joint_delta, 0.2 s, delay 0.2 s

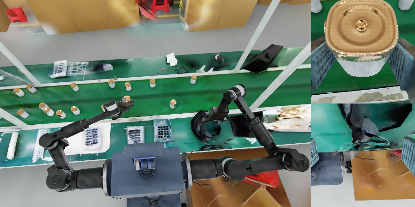R joints 20 5 -111 98 107 29, 321 -442 281, 1 -1 -100, -3 -100 1, 84. L joints -2 58 -99 131 -70 112, 576 140 235, 72 -8 -69, -11 -99 -1, 49. Camera -137 -40 1398, 50 -3 -87, -8 -100 -1

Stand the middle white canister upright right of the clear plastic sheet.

L492498498482508512494
